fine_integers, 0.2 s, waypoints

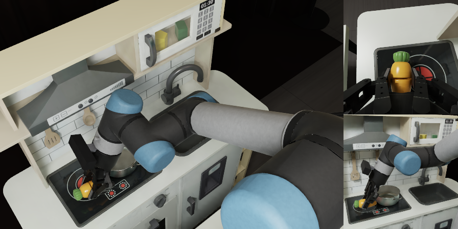R 410 254 49, 4 47 -88, 99 -11 -1, 35. Camera -91 380 914, 50 -40 -77, -62 -78 0
41020,25350,4856,-20606,-18443,-5026,3469

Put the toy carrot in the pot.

41161,24999,6828,-22488,-16535,-5935,0
